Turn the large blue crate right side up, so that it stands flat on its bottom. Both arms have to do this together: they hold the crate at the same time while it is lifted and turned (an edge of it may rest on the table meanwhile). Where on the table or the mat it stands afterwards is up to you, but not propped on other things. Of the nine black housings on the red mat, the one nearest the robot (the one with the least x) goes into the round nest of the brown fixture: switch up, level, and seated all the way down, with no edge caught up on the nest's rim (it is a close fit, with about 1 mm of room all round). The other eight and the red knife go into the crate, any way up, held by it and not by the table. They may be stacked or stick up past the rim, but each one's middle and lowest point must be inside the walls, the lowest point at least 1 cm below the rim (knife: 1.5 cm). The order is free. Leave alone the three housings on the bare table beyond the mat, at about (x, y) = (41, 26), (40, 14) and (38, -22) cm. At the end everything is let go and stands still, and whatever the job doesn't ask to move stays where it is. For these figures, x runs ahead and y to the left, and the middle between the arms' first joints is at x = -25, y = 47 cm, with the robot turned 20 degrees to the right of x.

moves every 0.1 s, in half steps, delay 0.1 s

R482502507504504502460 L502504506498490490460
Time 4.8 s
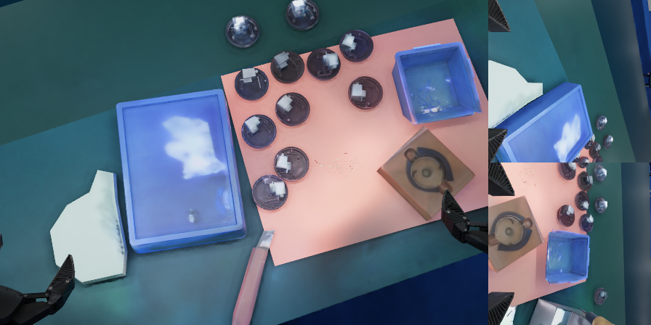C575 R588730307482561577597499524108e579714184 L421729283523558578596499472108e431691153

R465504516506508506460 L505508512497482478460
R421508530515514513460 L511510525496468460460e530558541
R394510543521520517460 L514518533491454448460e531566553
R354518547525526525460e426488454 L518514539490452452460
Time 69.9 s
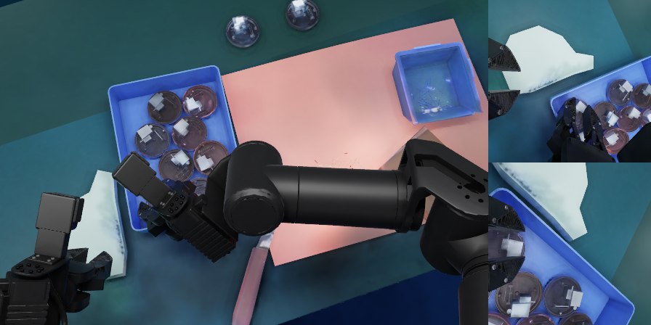C575 R458756303459586531561500579033e564685279 L440733275506594533598500482025e371638214

R533440510500494496540
R567450511496490490540
R615470518493486482537
R645484519491480478519e578456500
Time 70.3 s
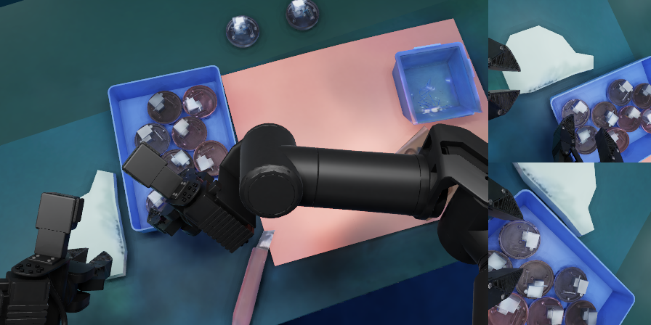C575 R469748302463589525556501583067e570679281 L440733275506594533598500482025e371638214

R663492524489480475508e578456494
R659490520487480475500
R627498522493484480500
R597508521495488486500
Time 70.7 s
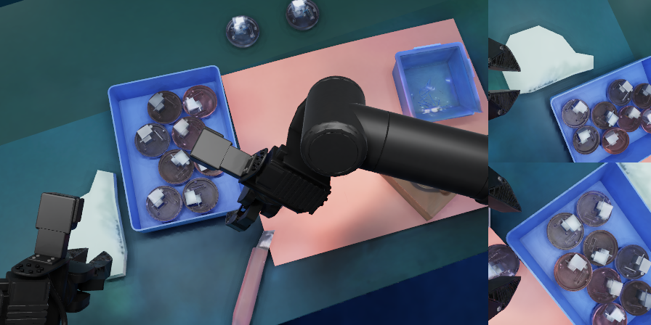C575 R500748304476597511542500591080e584670280 L440733275506594533598500482025e371638214

R550518505496494492500e522476497
R516520507e510478501
R506512504
R504502504
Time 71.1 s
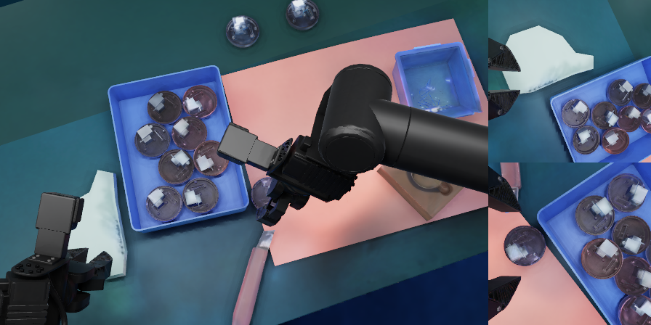C575 R509752306481598507539501592080e588667280 L440733275506594533598500482025e371638214

R500496504
R498496504
R498496504
R500496504
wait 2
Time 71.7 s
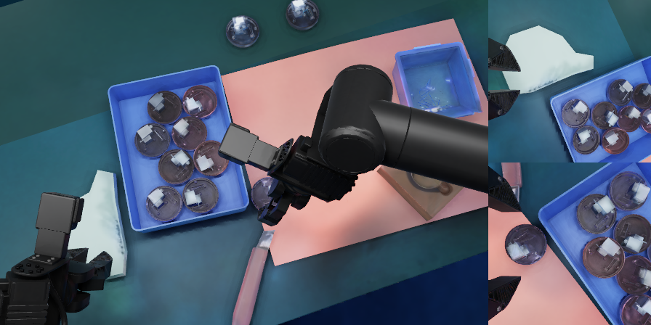C575 R510752306481598508539500592080e588667280 L440733275506594533598500482025e371638214

hold
R494514500
R488528499500498500500
R486546493
R486554491e484514503
R492550490e488508503
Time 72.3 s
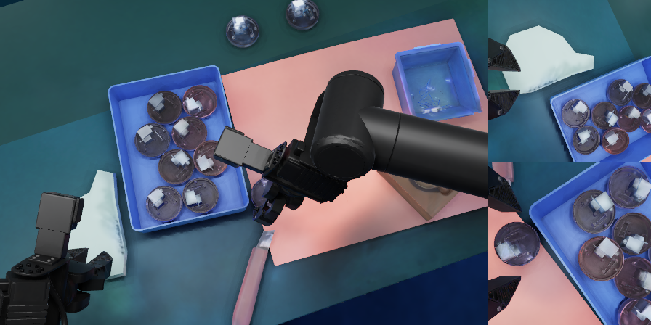C575 R507758306480598508538500592080e586669280 L440733275506594533598500482025e371638214

R500538498
R502518502500498500460
R500508496500498500460
R500504496500500500460
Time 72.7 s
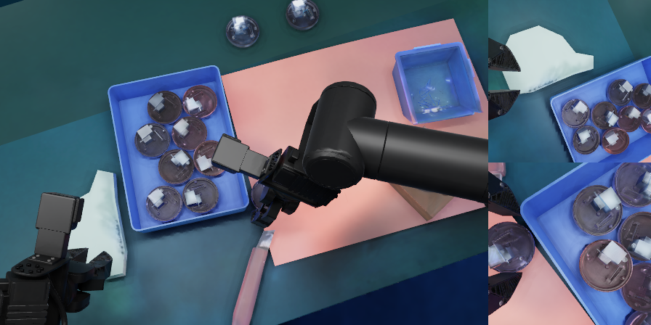C575 R507764306481598508537500593067e585670280 L440733275506594533598500482025e371638214

R500502496500500500460
R500502496498500500460
R500502496498500500460
hold
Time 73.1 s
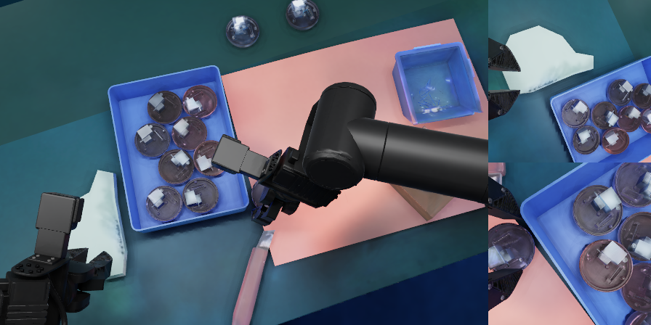C575 R507764306481598508537500593063e585670280 L440733275506594533598500482025e371638214

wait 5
R500478498
R502456498
R525422517506510502490
R551402525506518502490
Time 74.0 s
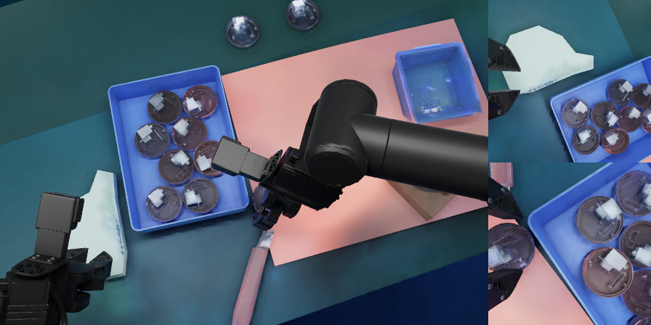C575 R508759303481598506538502592063e588668279 L440733275506594533598500482025e371638214

R598432533508530504490
R628464540510542505490
R652488530506548504490
R652494528506548504490
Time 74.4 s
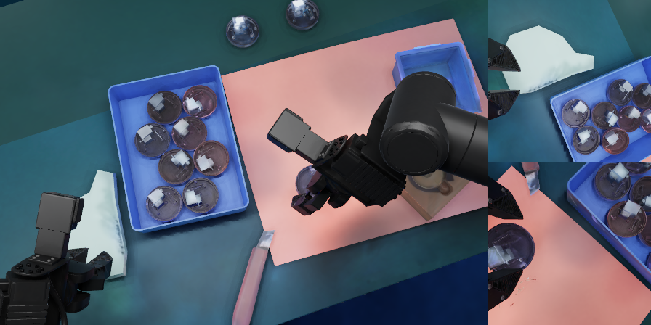C575 R529748308481597514559500581063e605662270 L440733275506594533598500482025e371638214

R654496528506548504490
R652496526506546504490
R646494527506544504490
R637494525506544502490
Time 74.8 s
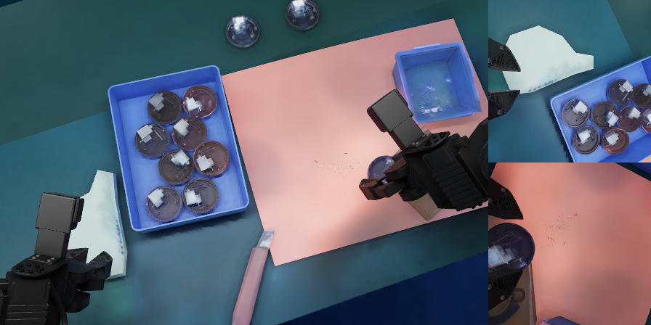C575 R559748313484596522582500557063e622659251 L440733275506594533598500482025e371638214

R601506521506532502490
R565518515504520500490e512506467
R528524507502508500490e503514488
R510524505
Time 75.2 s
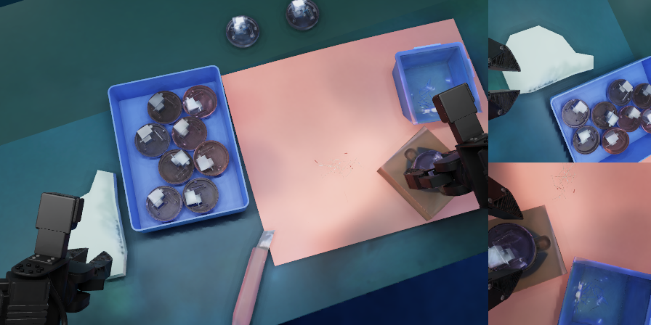C575 R577751315488596527592500540063e627657241 L440733275506594533598500482025e371638214

R504512506
R502500508
R500496508
R500496508
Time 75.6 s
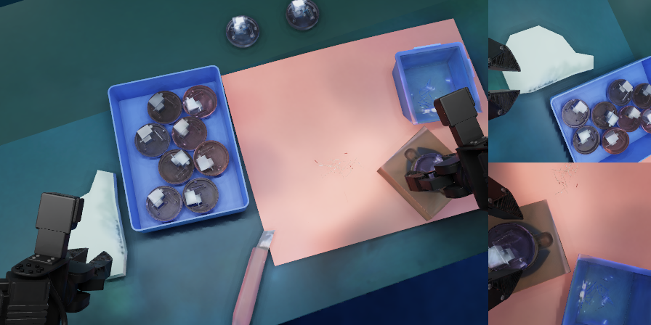C575 R577753315488596527592500540063e627659240 L440733275506594533598500482025e371638214

R502496508
R502496506
R502496506
R502496504
R500496504
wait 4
R498508502
R498516502
R498520500
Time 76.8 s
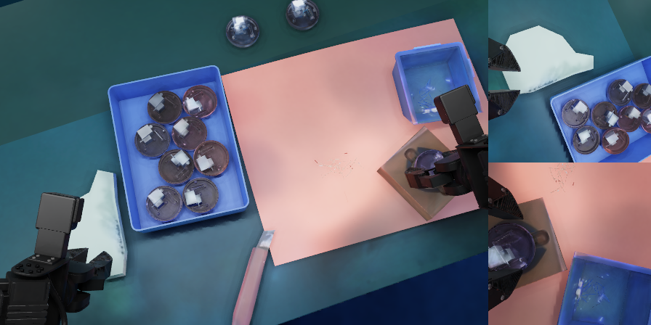C575 R578753317488595528592500540063e627659241 L440733275506594533598500482025e371638214

R500520494
R500514492
R501510488
R501508490498500500518
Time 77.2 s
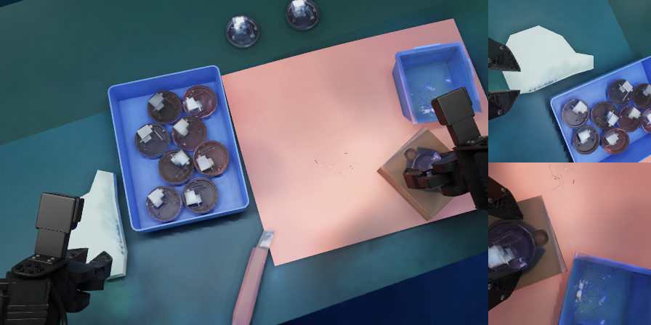C575 R577756317488595528592500540063e627660241 L440733275506594533598500482025e371638214

R502506492498500500518
R500506494498500500516
R502506494498500500507
R502504494
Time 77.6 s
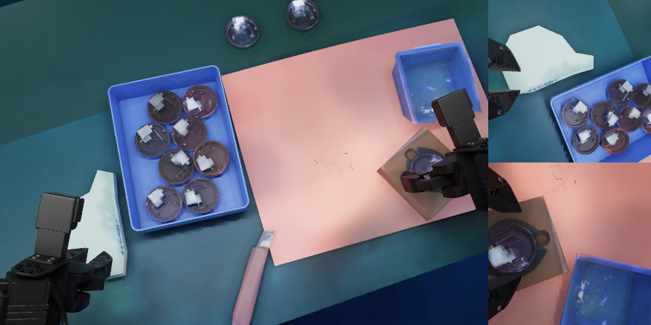C575 R577756316488595528592500540079e627660241 L440733275506594533598500482025e371638214

R502504494
R500504496
hold
hold
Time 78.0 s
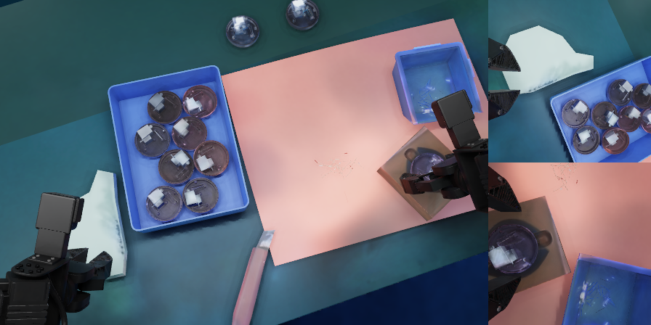C575 R578756315488595528592500540080e627660241 L440733275506594533598500482025e371638214

hold
hold
R500486500 L526500497498500500529
R500472500 L550500493496502500529
R504448498512500503500 L607500485490506499521
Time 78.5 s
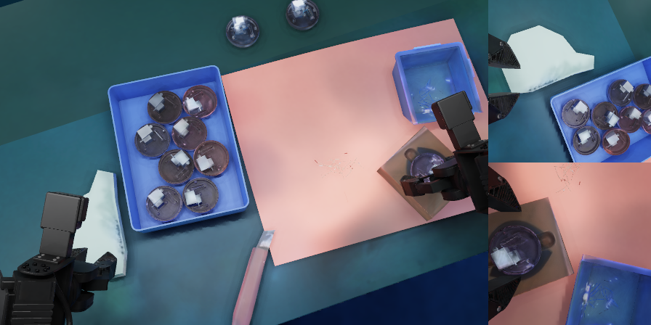C575 R578756314488596526592501539080e628659239 L442733274505594533598501482039e371645218

R507434490520502507500 L645500479486508501507
R516442463535504512500 L677518475484510497500
R519456447549504520500 L679538475484510497500
R524472423545504520500 L671570477486510509500e669488748
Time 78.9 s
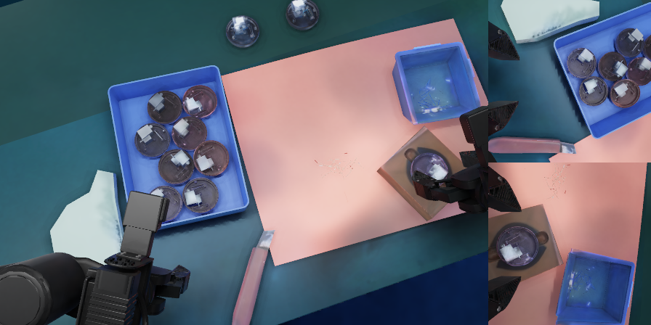C575 R579743313481586548593499538080e632650223 L468734270508597523598497479053e382675243

R522480419537504518500 L681600473485514515500e710508728
R515490439525504513500 L635594477491514516500e686504663
R510500457512504507500e493470472 L581564486497512512500e626500584
R501500480506502504500e496484494 L532526498498504506500
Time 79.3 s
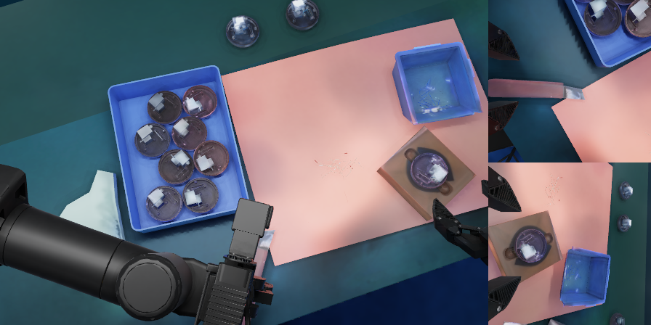C575 R583738302475568569594499535080e631638201 L497748266505599514596499474053e409677275

R499504488 L508506502
hold
hold
hold
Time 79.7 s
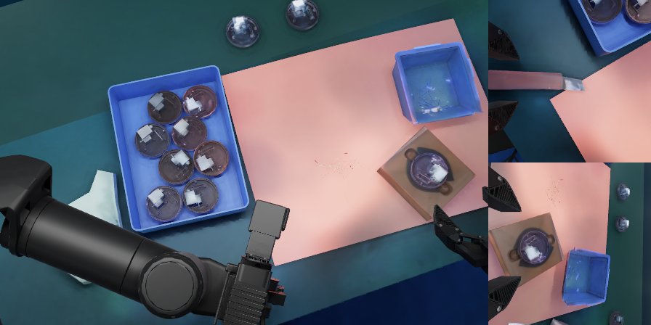C575 R584738300474567570594500535080e631636200 L500750266504599513596500473053e415677278

L502516506
L502530510
L504548510500502500500e513488511
L504558508e519488513
L497550510
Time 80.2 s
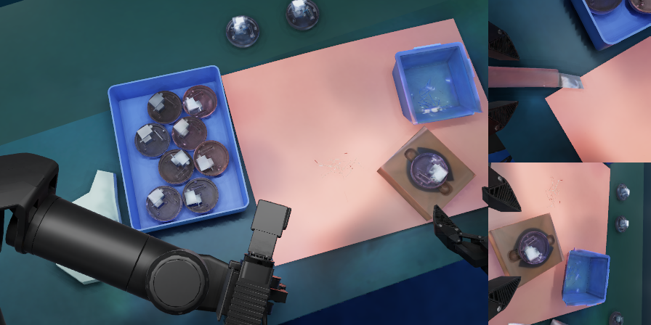C575 R583738300474567570594500535080e631636200 L501757267505599513596499472053e416677278

L496538504
L500520498500502500460
L500508498500502500460e506492506
L502502498500500500460e506490508
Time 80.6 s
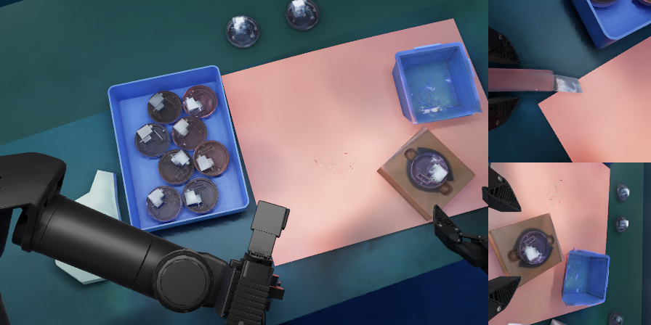C575 R583738300474567570594500535080e631636200 L501764268504599513596500472036e418677279

L500500500500500500473
L502498500500500500473
L502498500500500500473
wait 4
L500476500
L500452500
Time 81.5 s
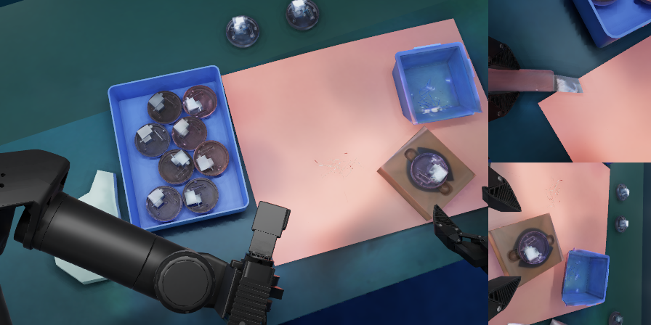C575 R583738300474567570594500535080e631636200 L501763268503599513596500472028e418675280

L497414512
L491388520500496498490e481420515
L473400563504486498490e458410504
L451424601506478500490
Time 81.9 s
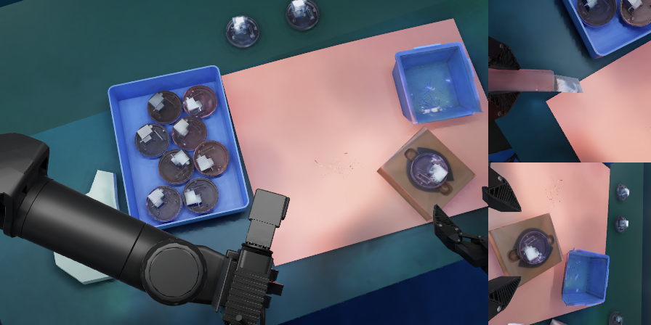C575 R583738300474567570594500535080e631636200 L499746270503599511597500474028e415666281

L432460624504470500490
L427486638502466498490
L421498640500464500490
L419498640502464502490
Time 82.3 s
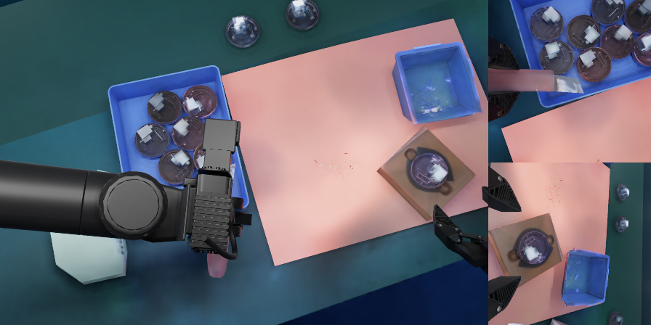C575 R583738300474567570594500535080e631636200 L486739294501599513600500494028e403656277

L423514632502466502490
L426532624502468500490
L444558587500478500490
L461576552498486502490
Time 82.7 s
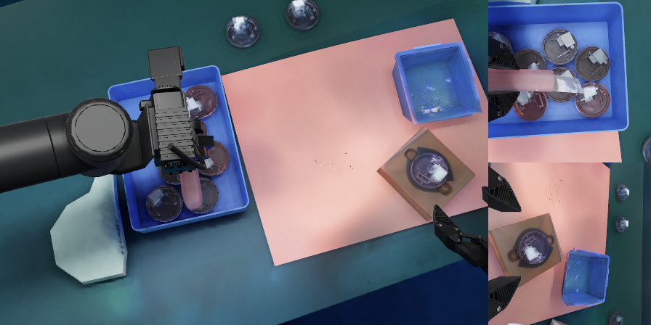C575 R583738300474567570594500535080e631636200 L472743320498599514599499516028e400655274

L483564517498494502490
L492540502e504526500
L498520498500500500521
L498508498498500500521
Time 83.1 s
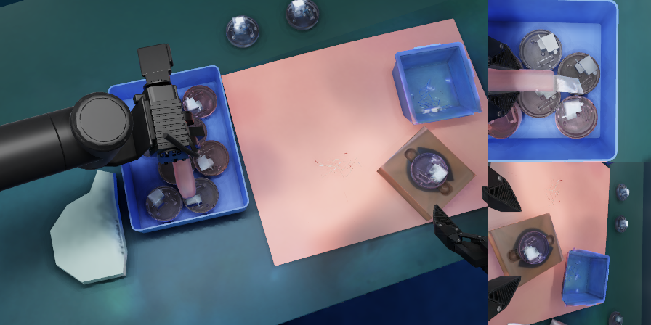C575 R583738300474567570594500535080e631636200 L468753324497599514598500521028e401659275

L498488500500500500518
L498476500500498500507
L498444492502500500500
L495420484506502502500
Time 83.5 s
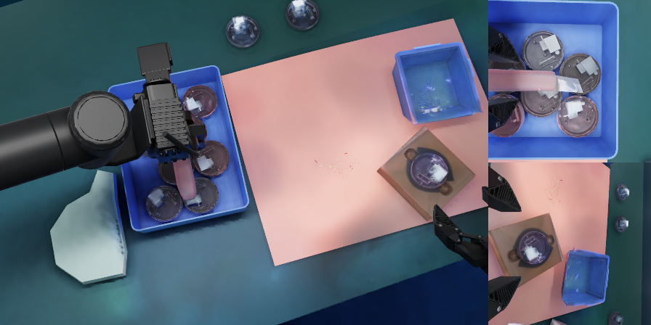C575 R583738300474567570594500535080e631636200 L468750323497599513598500521047e400658274

L496422452528510503500
L494436422546518504500
L495454396542522504500
L495462400538520504500
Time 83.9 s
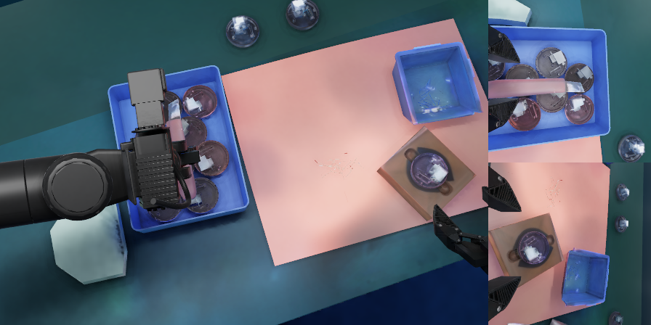C575 R583738300474567570594500535080e631636200 L467735314496593537599499513047e390655266

L496478422524514503500
L499492444510508501500
L497498478
L499504488
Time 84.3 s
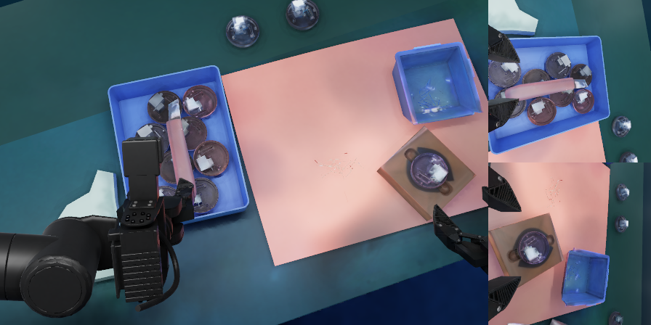C575 R583738300474567570594500535080e631636200 L466729302498585553600500504047e384657258

L498504498
L498504498
L498504498
L498504498
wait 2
